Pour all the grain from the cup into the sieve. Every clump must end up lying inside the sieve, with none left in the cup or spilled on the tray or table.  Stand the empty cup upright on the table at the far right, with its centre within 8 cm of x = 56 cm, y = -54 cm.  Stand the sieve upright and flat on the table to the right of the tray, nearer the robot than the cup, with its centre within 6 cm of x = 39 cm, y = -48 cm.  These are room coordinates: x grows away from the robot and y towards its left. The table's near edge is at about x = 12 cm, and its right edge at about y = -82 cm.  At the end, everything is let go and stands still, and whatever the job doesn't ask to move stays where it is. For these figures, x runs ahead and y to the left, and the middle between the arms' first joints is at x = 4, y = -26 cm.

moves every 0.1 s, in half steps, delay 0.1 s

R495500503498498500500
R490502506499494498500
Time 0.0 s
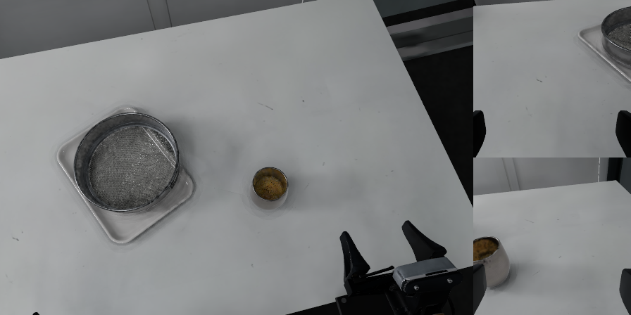C567 R556655281479529593598513518100 L412660247474543586596509525099

R476504513495488495500
R465508518494484492500
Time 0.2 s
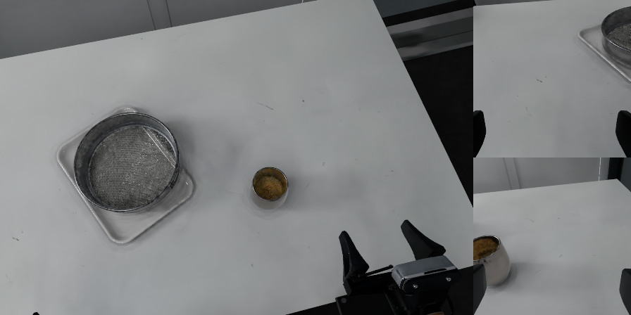C567 R556655282478530593597513519100 L412660247474543586596509525099

R451512525493478488500
R442514529491472486500
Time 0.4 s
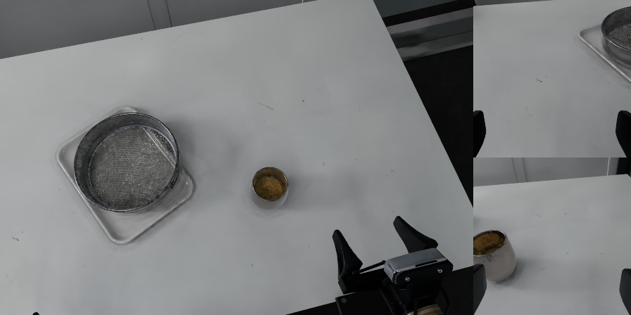C567 R553656283474534590597512523100 L412660247474543586596509525099

R433518531492470484500
R431520531493470484500
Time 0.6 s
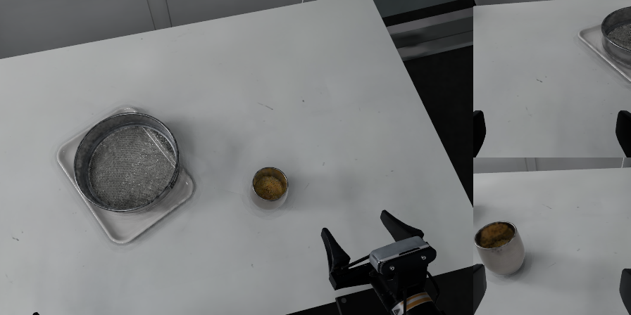C567 R548659285469539586595509530100 L412660247474543586596509525099

R429516532495470486500
R429516532497470487500
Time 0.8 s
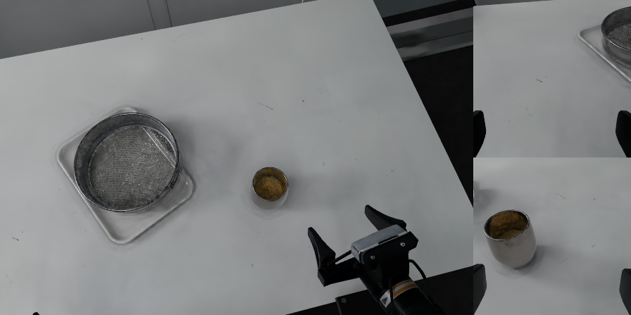C567 R543662287464545582593507537100 L412660247474543586596509525099

R429516532496472489500
R427518532496472489500
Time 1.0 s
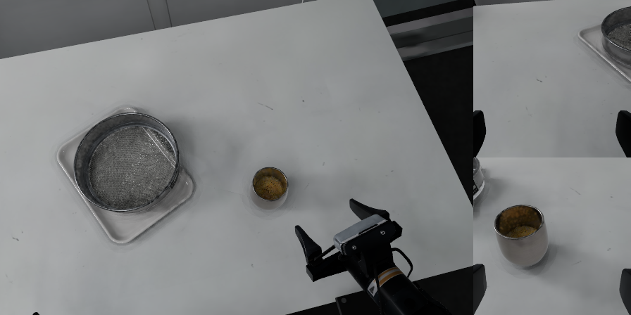C567 R538664290460549578590504544100 L412660247474543586596509525099

R435516530498478491500
R443514525497480493500
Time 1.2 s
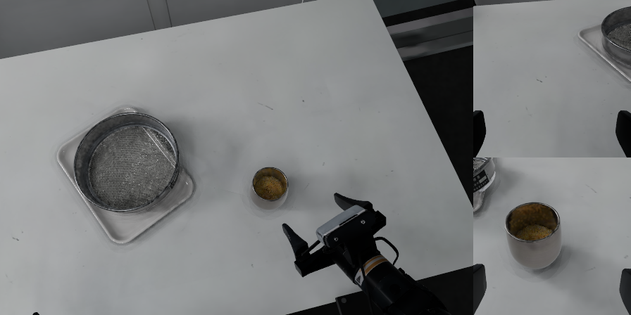C567 R533667292456552573586502550100 L412660247474543586596509525099

R456508520501486496500
R468504515500490498500
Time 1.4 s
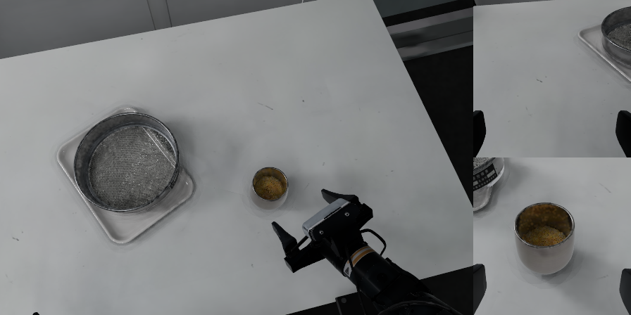C567 R529669294454555570584501554100 L412660247474543586596509525099

R479498509502492499500
R488496507
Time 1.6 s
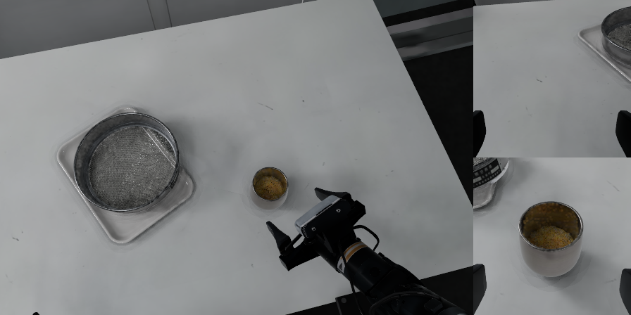C567 R527670294453556568583501556100 L412660247474543586596509525099

R490496506
R492494506
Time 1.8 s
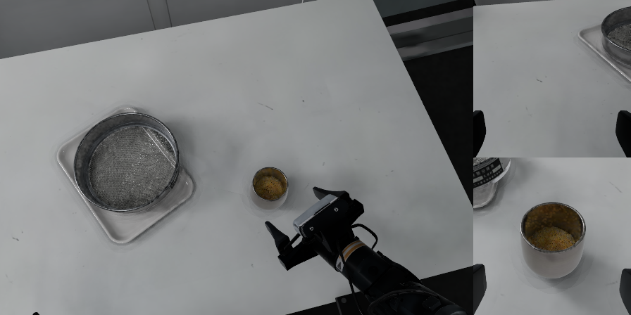C567 R526670294453556568582500557100 L412660247474543586596509525099

R492494506
R492494506
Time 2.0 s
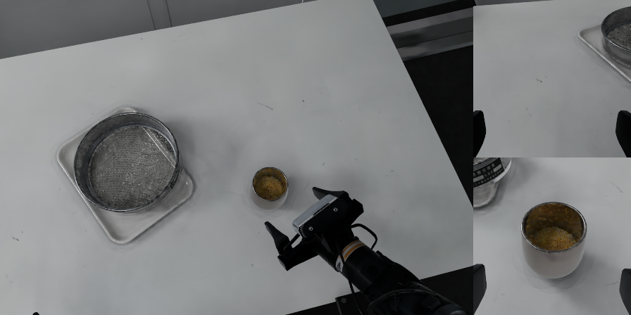C567 R526670294452556568582500558100 L412660247474543586596509525099

R495496505
R497496503
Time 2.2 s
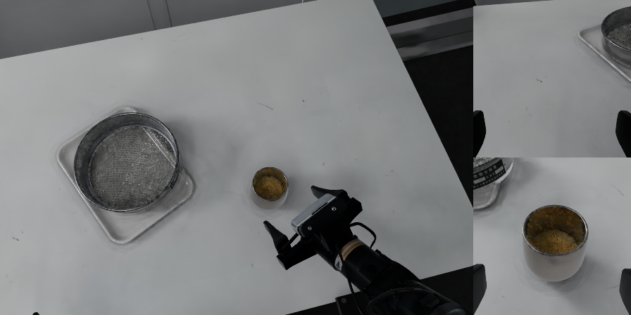C567 R526670295452555568581500558100 L412660247474543586596509525099

hold
hold
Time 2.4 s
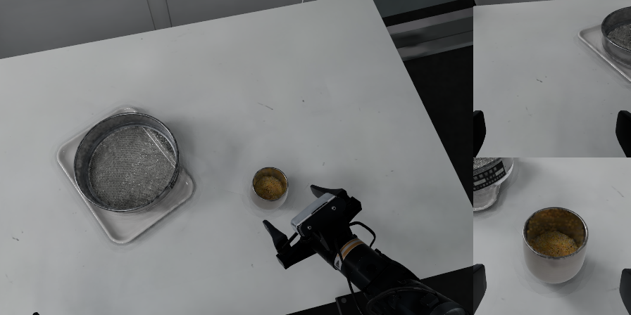C567 R525669295451555568581500558100 L412660247474543586596509525099

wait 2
R497506503
R494512507501502502500
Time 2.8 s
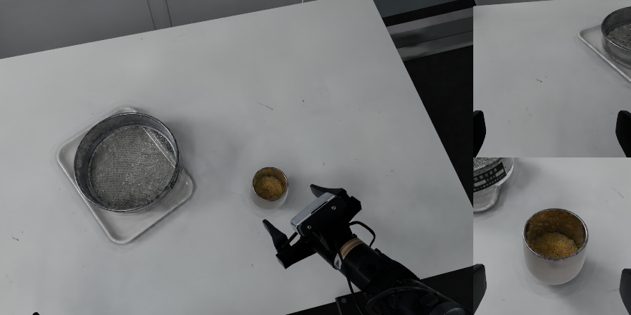C567 R525669295451555568581500558100 L412660247474543586596509525099

R485524519505500503500
R481532528509500506500
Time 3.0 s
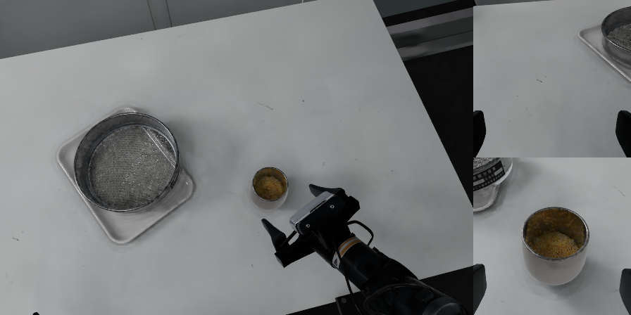C567 R525671296451555568582501558100 L412660247474543586596509525099

R472540539511500507500
R469542544513500507500
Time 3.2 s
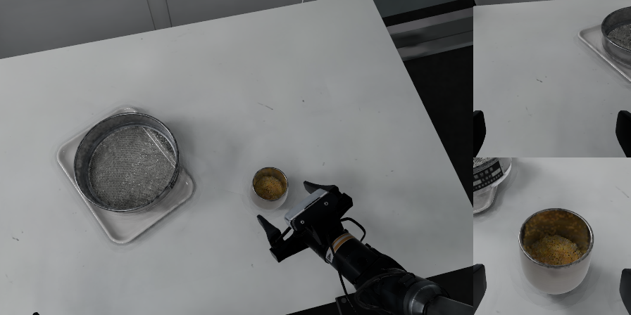C567 R523674299450553569581501558100 L412660247474543586596509525099

R469536546515500508500
R471528545515500508500
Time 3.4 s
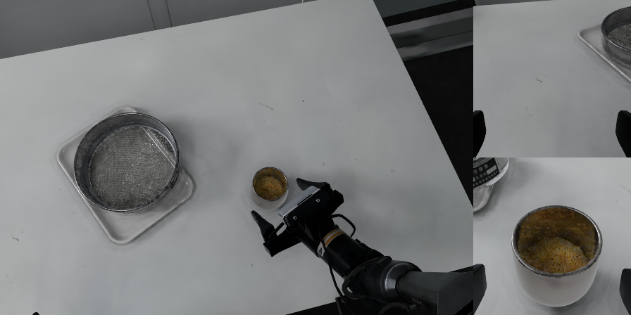C567 R520679302449551570581502558100 L412660247474543586596509525099

R478516532511500505500
R486510523508502502500
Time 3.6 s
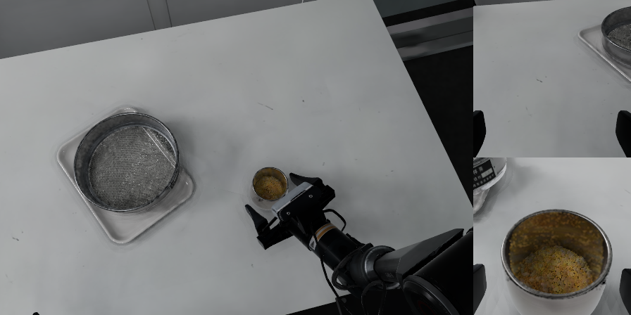C567 R517681306448547571581502558100 L412660247474543586596509525099

R493504513
R496502507
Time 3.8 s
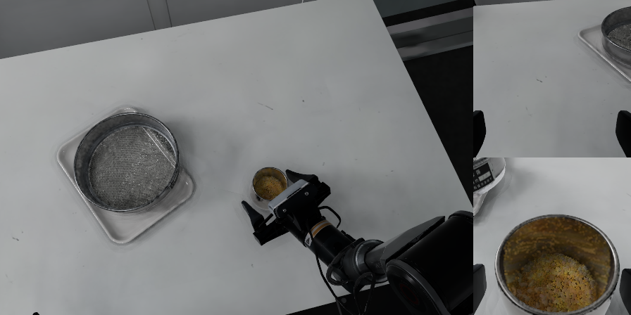C567 R516682308448546572581502558100 L412660247474543586596509525099

R500500502504500499460
R502500500504500499460
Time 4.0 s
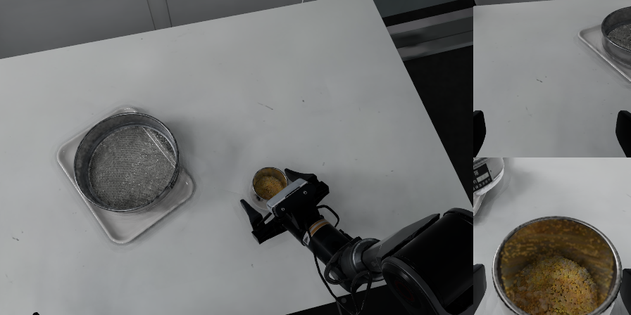C567 R516683308448545572582502558092 L412660247474543586596509525099

R502500500502500499460
R502500500502500499460
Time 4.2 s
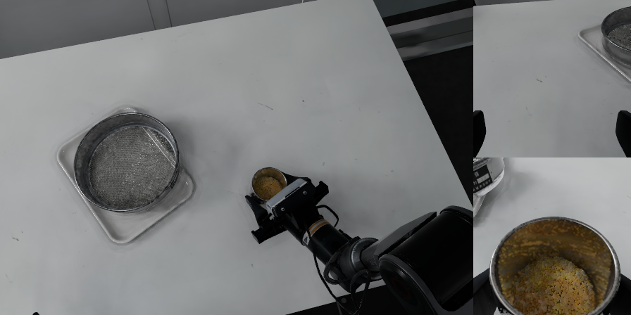C567 R515682308448545573582502558074 L412660247474543586596509525099

R502500499500500498460
R502500499500500498460
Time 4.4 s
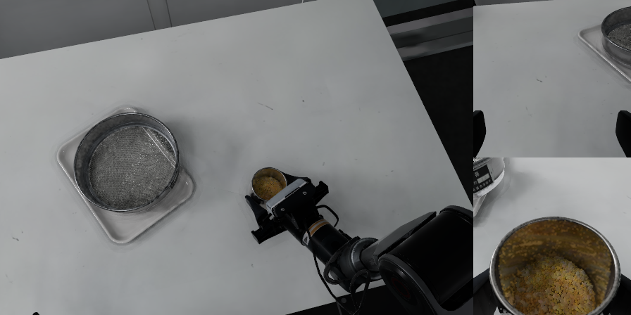C567 R515682308448544573581501558074 L412660247474543586596509525099

R502492499
R502484499
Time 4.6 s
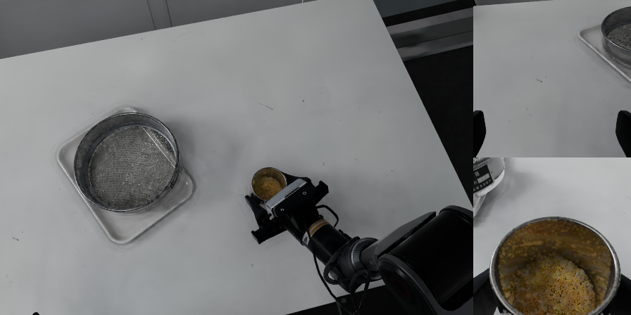C567 R515682308448544573581501558074 L412660247474543586596509525099

R502460499
R500438500
